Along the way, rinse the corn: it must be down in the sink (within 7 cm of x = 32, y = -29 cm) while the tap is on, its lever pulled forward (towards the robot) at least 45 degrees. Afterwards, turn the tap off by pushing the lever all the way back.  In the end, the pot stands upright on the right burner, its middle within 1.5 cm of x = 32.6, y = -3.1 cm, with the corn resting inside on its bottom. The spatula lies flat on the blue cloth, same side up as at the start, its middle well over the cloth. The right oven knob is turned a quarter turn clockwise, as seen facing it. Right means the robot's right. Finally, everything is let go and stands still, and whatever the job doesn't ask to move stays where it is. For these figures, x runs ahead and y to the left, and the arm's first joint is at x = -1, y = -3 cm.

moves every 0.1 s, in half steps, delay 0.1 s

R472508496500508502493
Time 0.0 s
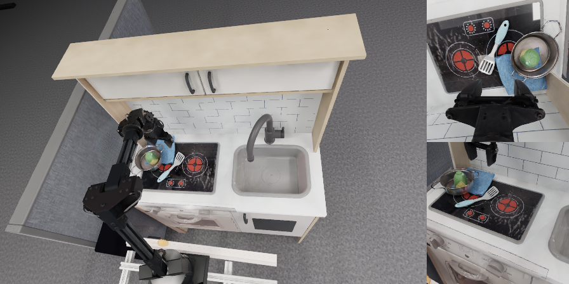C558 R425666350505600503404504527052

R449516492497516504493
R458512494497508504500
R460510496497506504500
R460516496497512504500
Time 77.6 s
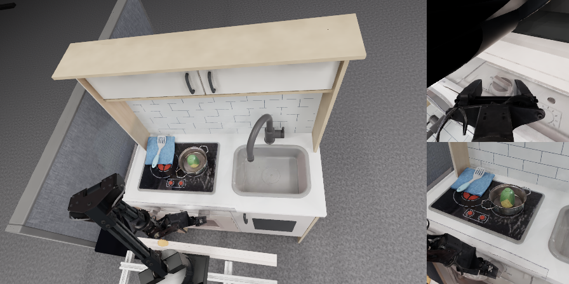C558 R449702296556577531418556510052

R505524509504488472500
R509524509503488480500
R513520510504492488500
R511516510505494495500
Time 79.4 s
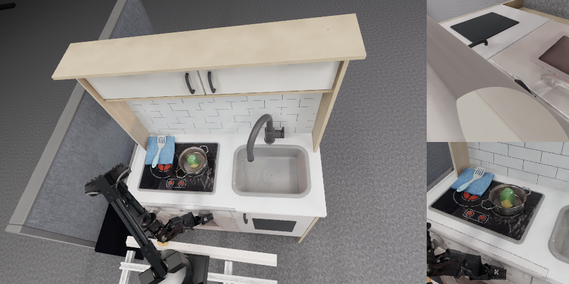C558 R454710300567561543430571508052

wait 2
R500500500502500500494
R500500502502500500494
R500500500500500500488
R500500500500500500488
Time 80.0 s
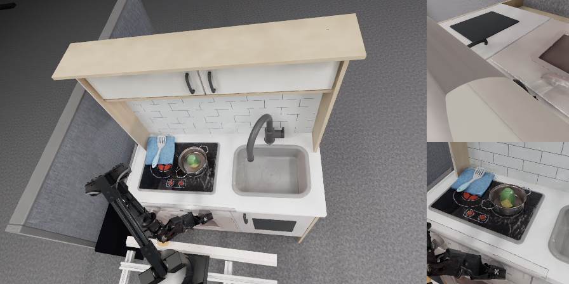C558 R453710300566561543430571508045

R500500498500500500488
R500500500500500500488
R500500500500500500494
R500500500500500498494
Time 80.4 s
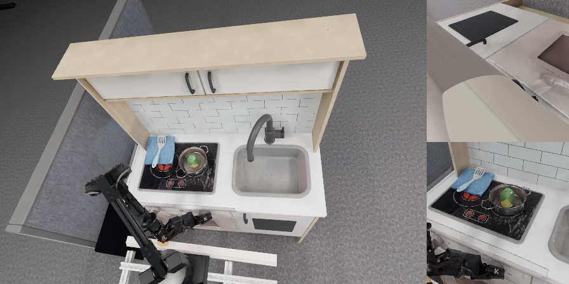C558 R453710300566561544429571507040

R498500500502500516494
R494500499503498533504
R496502497502500539500
R496502497502500537500
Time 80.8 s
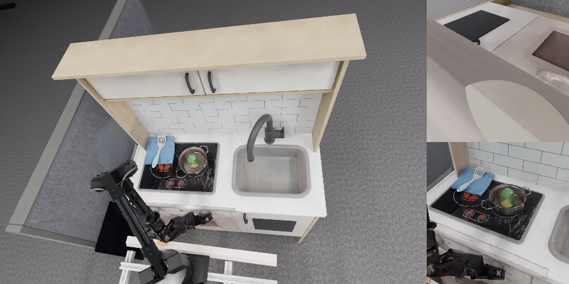C558 R453710300557569545421560508040

R496500497502500537500
R499502496500502538500
R499502496502502541500
R499500496502502541500
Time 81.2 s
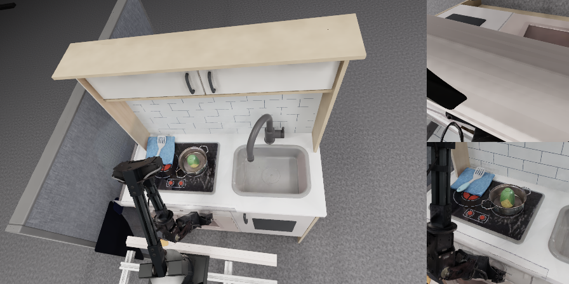C558 R452710300536581547407536510040

R501500496502502539500
R500502498500502538500
R500502498500502538500
R498502498502502539500
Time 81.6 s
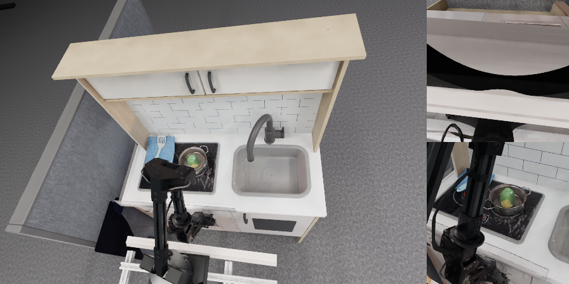C558 R451711300511586550401507510040

R499502496502502539500
R497504495502502539500
R499502496502502539500
R498500498504500539500
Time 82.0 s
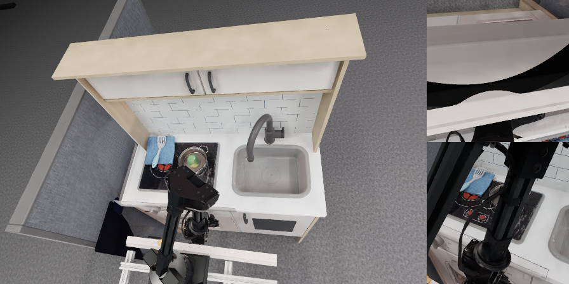C558 R450711301486584552403478510040

R498500500504502537500
R498500500502500537500
R496500499502500539500
R498500500504500537500
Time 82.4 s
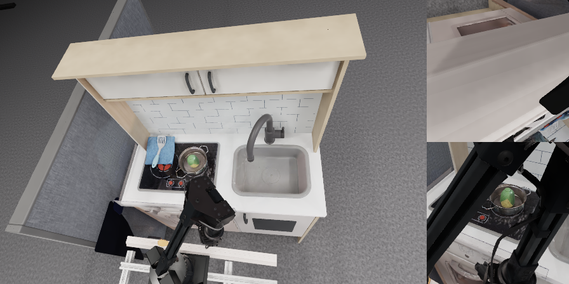C558 R450710301463575554413451509040

R498500500504502537500
R496500497504500539500
R496500499503500523500
hold
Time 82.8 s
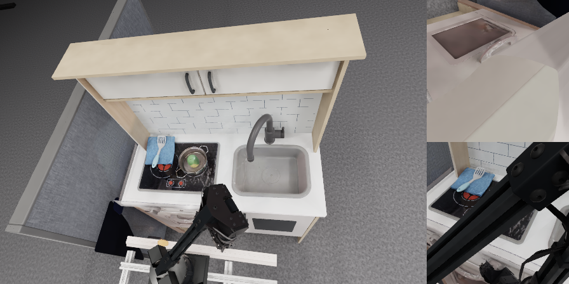C558 R449710301445562556429430507040

hold
hold
R498500500500500502514
R498502500500500500513
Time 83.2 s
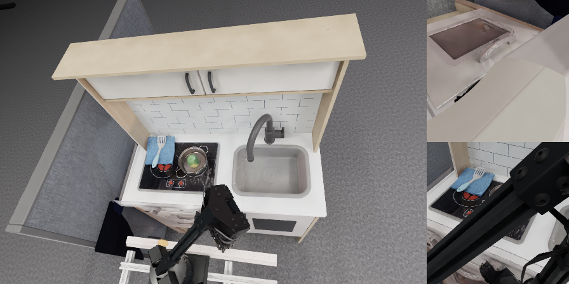C558 R449710301444561556430429507042

R498502498500500500508
hold
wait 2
R503492482490490500500
R505486468481482503500
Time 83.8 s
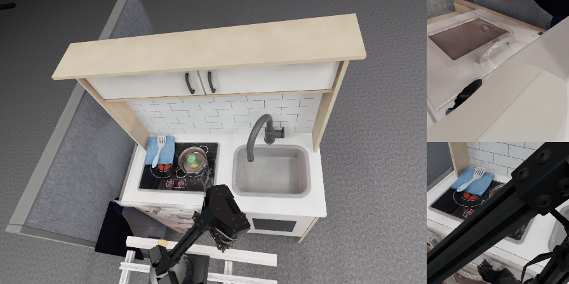C558 R448710300442560554432427507052

R510490477486486498500
R519490485488488498500
R517490480485484504500
R519492485490484500500
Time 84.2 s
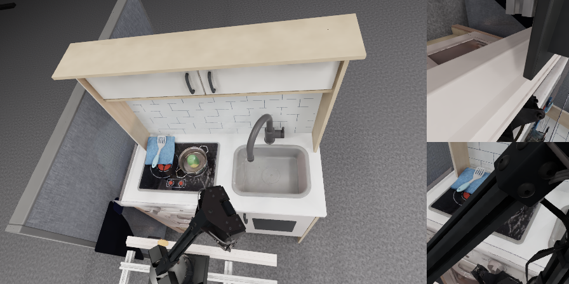C558 R447707294432562539435424508052

R513494494494494497500
R511494496496494499500
R510492489493490503500
R512492490491490503500
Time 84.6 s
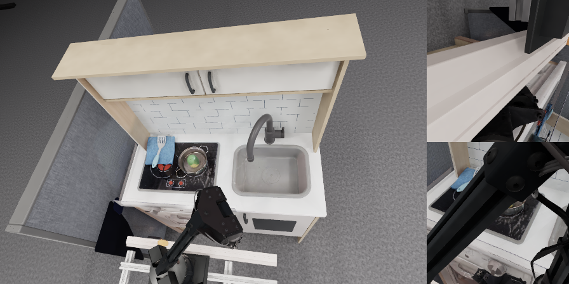C558 R449707292428563530436424507052

R514492490491490503500
R513492492494492501500
R509496497
R506496501
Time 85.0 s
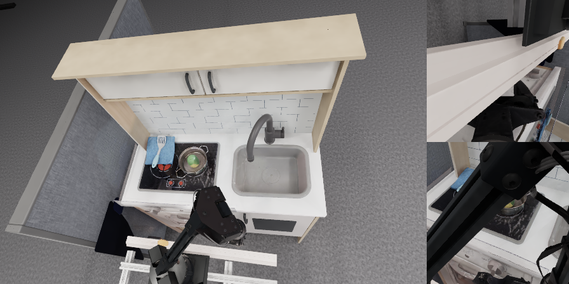C558 R450706289425562521438422508052

R506498501
R506498501
R506496503
R504498501
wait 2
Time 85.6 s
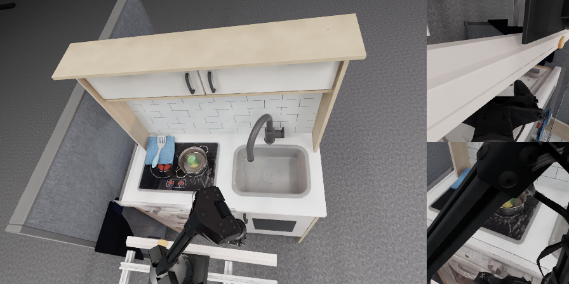C558 R450706290425563521437422508052

hold
hold
hold
hold
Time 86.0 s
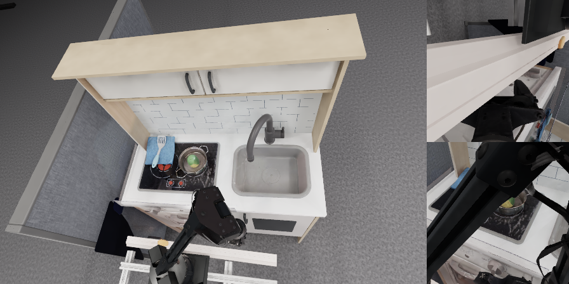C558 R451705290425563521437423507052

hold
hold
hold
hold
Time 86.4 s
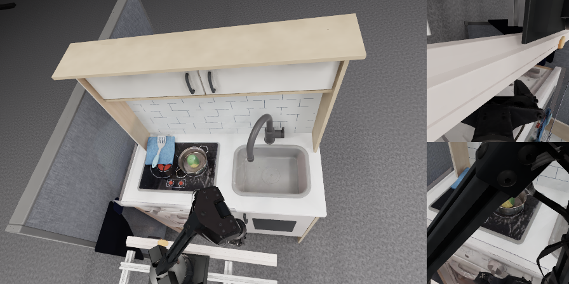C558 R451705290425563521437423507052

hold
hold
hold
hold
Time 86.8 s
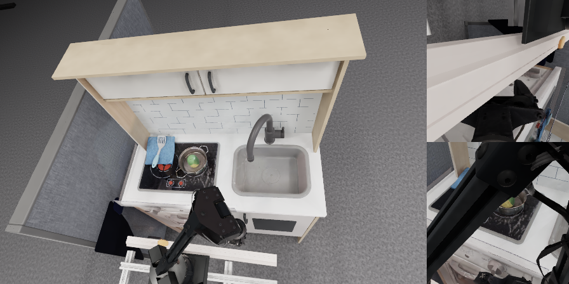C558 R451705290425563521437423507052

done
